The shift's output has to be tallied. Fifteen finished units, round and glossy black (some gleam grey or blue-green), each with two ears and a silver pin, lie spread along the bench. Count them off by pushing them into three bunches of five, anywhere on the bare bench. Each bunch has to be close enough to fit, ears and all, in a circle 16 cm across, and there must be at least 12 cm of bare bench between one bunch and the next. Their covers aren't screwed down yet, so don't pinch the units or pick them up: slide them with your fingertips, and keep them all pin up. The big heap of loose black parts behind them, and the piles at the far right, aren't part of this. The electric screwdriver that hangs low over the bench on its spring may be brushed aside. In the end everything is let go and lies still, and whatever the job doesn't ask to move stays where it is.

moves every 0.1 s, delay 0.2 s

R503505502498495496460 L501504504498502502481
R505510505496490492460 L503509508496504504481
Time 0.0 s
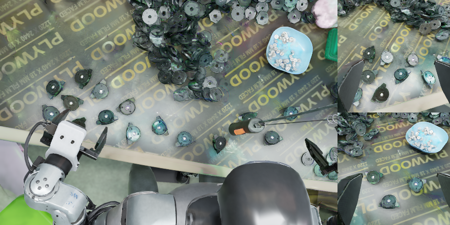C579 R623665255471557577595505532082e620662193 L487668263538555574590497456082e483667201

R504508505497491492460 L502508507497504504490
R506509505496491491479e507486494 L501509507496504505500
R507511505496490489492e509481494 L501509509496504506500e491488500
R503508504497491493500 L501507508497503505500e491487498
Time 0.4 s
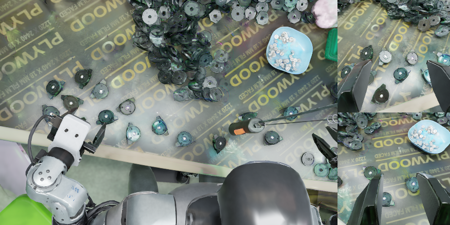C579 R625668256469563572591498541028e622659193 L488670265540559570587498451064e482666202

R503507506498490493500 L505508507496505503500
R505509506497488491500 L504509509496505504500
R505507504497491492500e508484500 L502507507497504503500
R506509504496491491500e508482500 L502508507497504504500
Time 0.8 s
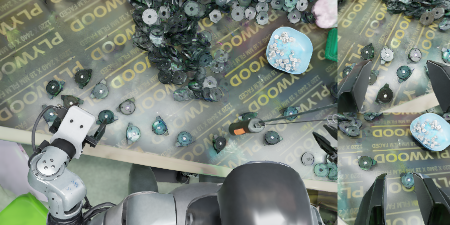C579 R626671258467569564585492552028e624654192 L489674268539566564585501447064e479663203

R506509506496489490500 L502509509496505505500
R504506506498491493500 L501507508497504505500
R506507505498491492500 L500508508497503505500
R508509506497490489500 L500509510496504505500
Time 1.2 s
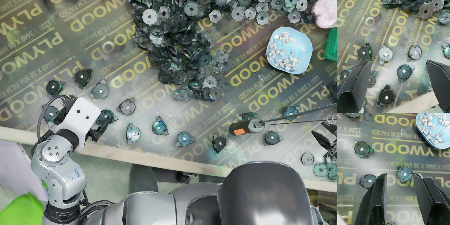C579 R628675259467575557578488561028e627650193 L490676270541569559582501443064e477661206

R506506505498491491500e507485506 L500507508497503505500
R506508505497491491500e507484507 L500508508497503505500
R507508507497489491500 L500509509497504506500
R505505507498491493500 L499506508498504505500
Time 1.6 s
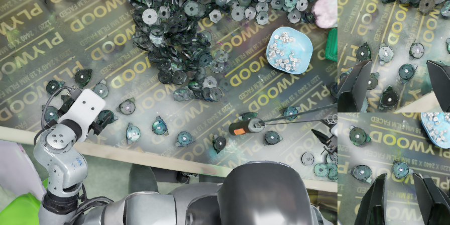C579 R631679260470582549569483571028e629646195 L491680273540574553579501439064e475659210

R507507506498491492500 L500507508497504505500
R508508506497489490500 L501508510496504506500
R506505506498491491500 L500506509497503505500
R507507505497491491500 L499508508497503505500
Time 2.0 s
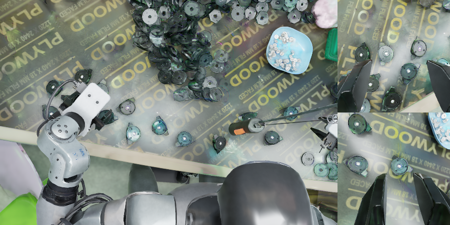C579 R632682263471586542557480579028e631643199 L492683276539579547575503434064e474657213

R508508506496489489500e505487513 L500509510497504506500
R507505506498491491500e504487511 L499506509498504505500
R507507505497491491500 L500507508497504505500
R507508507497490491500 L500508510497504506500
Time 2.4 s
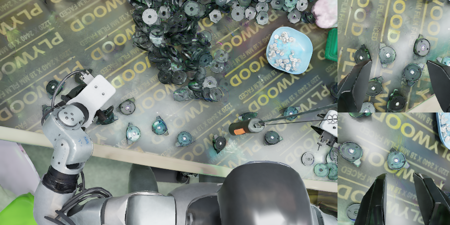C579 R635685264477591534545479587028e632640203 L493686278538583541571502430064e473655218

R507505507498492492500 L499505510498503505500
R508508505497491491500 L499508508497503505500
R508509506497489490500 L500508510497505506500
R507505506498491491500 L500505509498504505500
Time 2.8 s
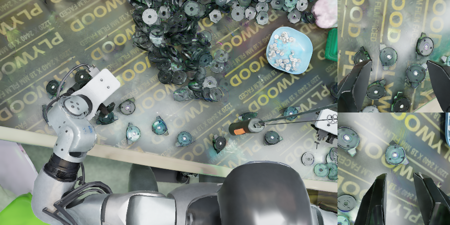C579 R636688265480594529535479591028e633638207 L494689280536586536568502427064e473654222

R508507504496491491500 L499507509497504505500
R510508506496489489500 L499508510497504506500
R509505506497491491500 L498505510498503505500
R509508503496491491500 L498508508497504506500
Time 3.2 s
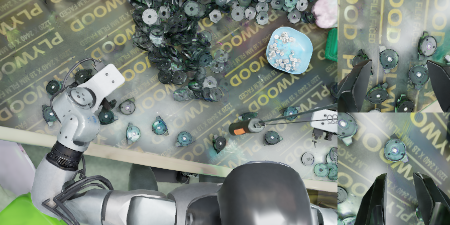C579 R637691268487596523519479596028e633639212 L495692283534589530563502422064e473652227

R509509504496490490500 L499507510497505506500
R508506505497492492500 L499504509498504505500
R508506504497492491500 L498506507497503505500
R508505505497491491500 L498506508498503506500
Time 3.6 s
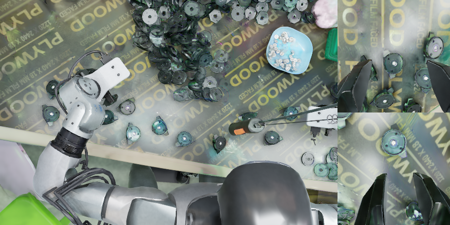C579 R640694269495598517506483598028e633641216 L496696286531592524559501419064e474651233

R508505506497491491500 L499504511499504505500
R508505505497492492500 L499506509498504505500
R508504505498492492500 L499505509498503504500
R508503506498493492500 L499504509499503504500
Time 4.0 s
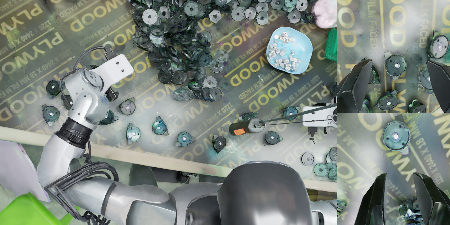C579 R641697271501599514496486599028e632642219 L496698288527594519556501417064e475651237

R507502506498493493500 L499503508499503504500
R506502506499494494500 L499501509500503504500
R506502505499495494500 L499500509500502503500
R505501505499495495500 L499500508500502503500
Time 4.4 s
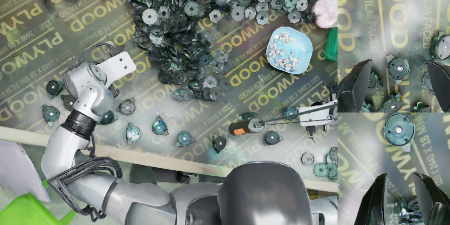C579 R643700272509599510486492599028e632644222 L497701289524596514552499414064e477652240

R505499506500495495500e499496507 L499499508500502503500
R505499506500496496500 L499499508501502503500
R504499505500496496500 L499498508501502502500
R504498505500497497500 L500497508
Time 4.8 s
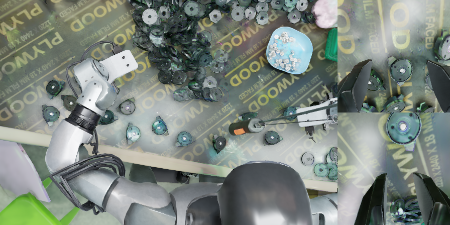C579 R644701273513599508479495598028e631644224 L497703290522597511550498413064e479652243

R503498506501497497500 L500496509502501502500
R503498507501497497500 L500497508
R503498507501497497500 L500497509501501502500
R503498507501497496500 L500497509501502502500
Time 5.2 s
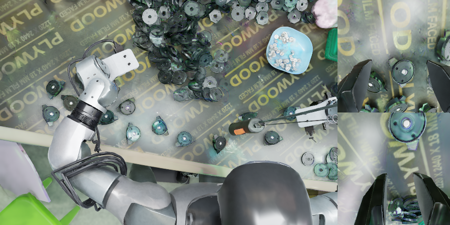C579 R645702273516599507476497597028e631644225 L497704291520597509548498412064e480653244

R503498506501497496500 L500497509501502502500
R503498506501497497500 L499497508
R503498507501496497500 L500496508502501502500
R503498507501496497500 L500496509502502502500
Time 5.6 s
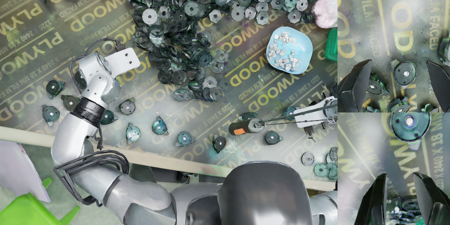C579 R645703273519598506472500596028e630645226 L497705292519598507547497412064e481653246

R504498507500497497500 L501496509502502502500
R503497506501498497500 L500496508
R502496505 L500495507
R502495505 L500494507
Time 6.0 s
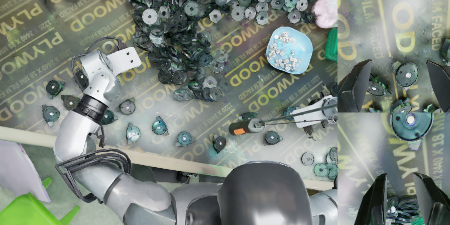C579 R646704274521598505468502595028e630646227 L497706293517598505546497411064e482653247

R503494505 L500494507
R503495505 L500493507
R502496504 L501493507
R501496503 L501495505
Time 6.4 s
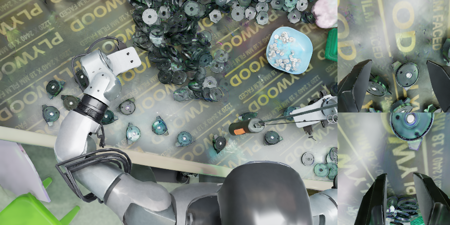C579 R646704274522597506468502595028e630646228 L497706293517598506545497411064e482653247

R500498502 L500496503
R500498502 L500498502
L500498501
hold
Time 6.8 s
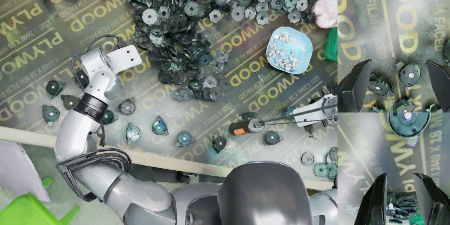C579 R646703275523597507468501595028e630645228 L497705294517598507545499411064e482653247

hold
hold
hold
R499506500500501501500 L499506500
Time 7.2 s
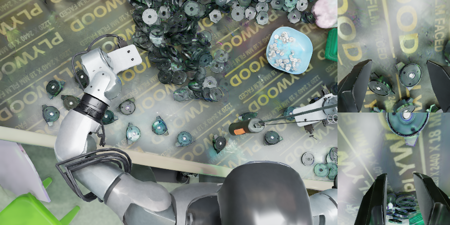C579 R646703275523597507468501595028e630646228 L497704294517598508545499411064e482653247

R498512499500502501500 L498512500
R498516499500503500500 L497517500
R498518498499503500500 L496519499
R498519497499503500500 L496519499
R498520496499503500500 L496519499
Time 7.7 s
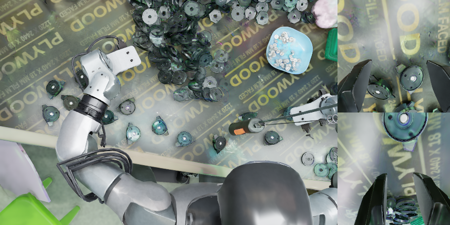C579 R646707276522597507471500596028e629648229 L497708294517598508545499411064e483655247

R498519497499503500500 L496518499
R499517496 L496516499
R494511495 L494510497
R488505495 L492506495
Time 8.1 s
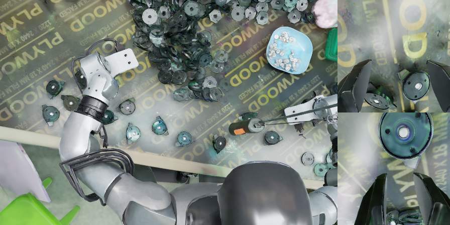C579 R645713275522597506474500597028e628651229 L496714294517598508545499411064e483657247

R482502495 L490503493
R481501496 L489502494
R482500496 L491502494
R483500496 L492502494
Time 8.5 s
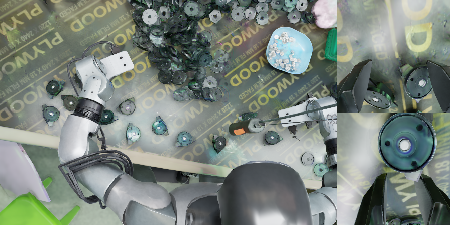C579 R641714273522597505474501597028e628652227 L492715293516598508545500411064e483657245

R482500496 L491502493
R482500495 L491502493
R486501496 L493502494
R485502496 L494501495
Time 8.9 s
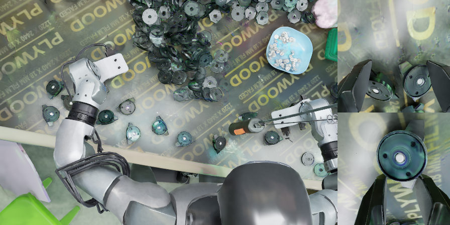C579 R635714272522597505475501597028e628653226 L489715291516598508545500411064e481656243

R483502496 L492501494
R481502495 L490502493
R481501495 L490502493
R481502494 L489502493
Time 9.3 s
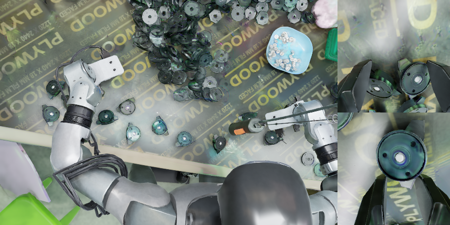C579 R631714271522597506475500597028e628654225 L486715290517598508545500411064e480656242

R480502494 L489502493
R481503494 L490502493
R485502494e500499502 L492502494
R498482497e508483501 L502482499
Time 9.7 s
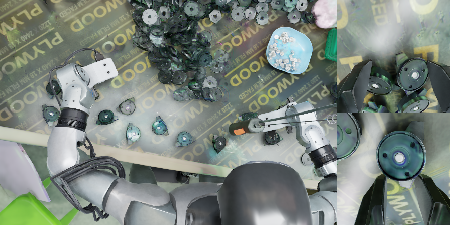C579 R626714270522597506475500597028e627655224 L483715288517598508544500410064e478655240

R509462500 L512462504
R505470500 L513468503
R496488500499499503500 L508487499
R493500499 L502500496497499499500
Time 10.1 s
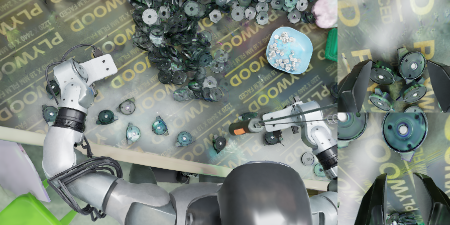C579 R628704270525597506476500597028e630650224 L484705290516598509545501411064e477652240

R496501499 L500501497
R496501499 L499502498
R496501499 L499503497
R497501499 L499502498
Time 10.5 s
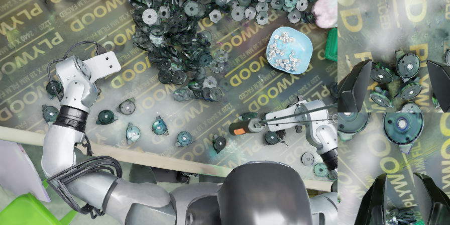C579 R628704270524597506475501597028e630648224 L485705290517598508545500411064e477651241

R498501499 L500502498
L500501499
L501501499
hold
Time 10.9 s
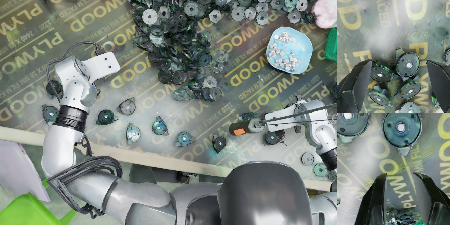C579 R627704270523597506474501597028e630648224 L485705289517598507545499411064e477651241

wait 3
R502500496500504504535
R504500492499507507535
R505499492499509508521
R504498496500507506500
